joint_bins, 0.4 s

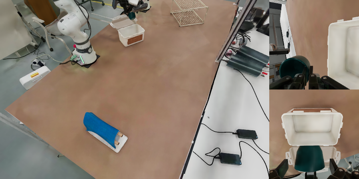R joints 2 -15 45 -134 39 112 58, 210 -112 261, -37 21 -91, -50 -86 0, 87. L joints -29 21 -62 -128 99 121 -35, 186 -98 234, 73 -43 -53, -46 28 -85, 7. Camera 853 -1156 873, -31 50 -81, 87 50 -2

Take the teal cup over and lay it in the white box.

129 131 131 124 129 135 128 253 128 128 128 128 128 128 128 0
